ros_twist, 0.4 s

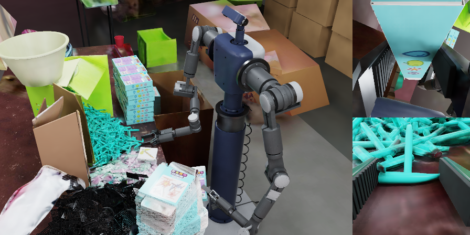R 487 -172 13, 90 -33 -27, -35 -94 0, 58. L 245 217 -101, 36 -93 8, 33 21 92, 35. Camera 869 1473 1329, -28 -78 -56, -94 34 0

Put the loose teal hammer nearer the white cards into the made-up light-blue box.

right_twist: {linear: {x: 0.003, y: 0.000, z: 0.004}, angular: {x: 0.00, y: -0.01, z: 0.00}}
right_gripper: {position: 0.050}
left_twist: {linear: {x: 0.000, y: 0.000, z: 0.000}, angular: {x: 0.00, y: 0.00, z: 0.00}}
left_gripper: {position: 0.032}
